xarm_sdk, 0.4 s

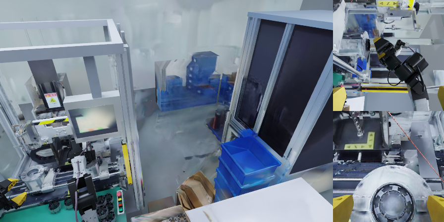R 527 -152 229, 74 1 -67, 0 -100 -1, 77. L 325 126 288, 74 -68 -2, 3 0 100, 94. Camera -448 -399 1104, 81 -24 -53, -29 -96 0
right.set_servo_cartesian([527.4, -151.9, 228.6, -178.9, -48.1, -0.5])
right.set_gripper_position(694)
left.set_servo_cartesian([325.3, 125.9, 288.2, 91.0, 1.2, 47.6])
left.set_gripper_position(846)

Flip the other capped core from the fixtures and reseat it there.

right.set_servo_cartesian([528.2, -155.5, 200.5, -179.6, -46.5, 0.1])
right.set_gripper_position(704)
left.set_servo_cartesian([325.3, 125.6, 288.4, 90.9, 1.2, 47.5])
